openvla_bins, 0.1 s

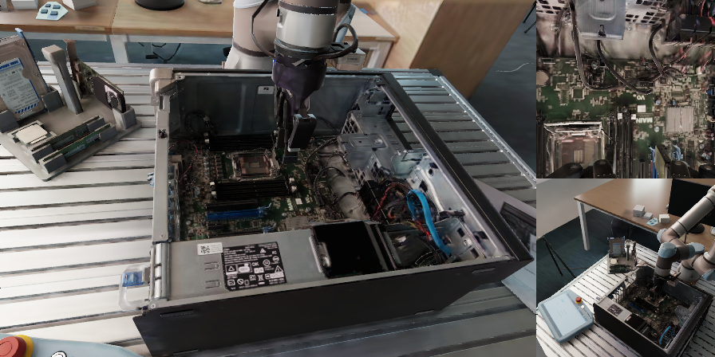R 32 -50 542, -9 78 61, 20 62 -76, 40. Camera 493, 13 -65 -75

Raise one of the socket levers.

128 127 129 128 128 128 119
